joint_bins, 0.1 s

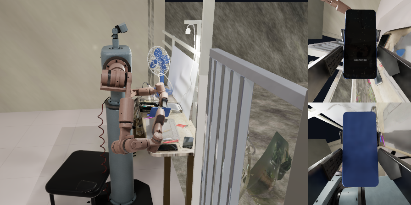R joints -98 54 57 -103 133 48 -7, 263 -81 178, 15 99 5, -26 9 -96, 71. L joints -94 -93 122 -97 -82 68 149, 299 -45 172, -16 -99 -5, -27 9 -96, 71. Camera 1 -1767 875, 13 93 -34, 99 -14 0

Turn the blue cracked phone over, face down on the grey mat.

128 128 128 128 128 128 128 170 128 128 128 128 128 128 128 180
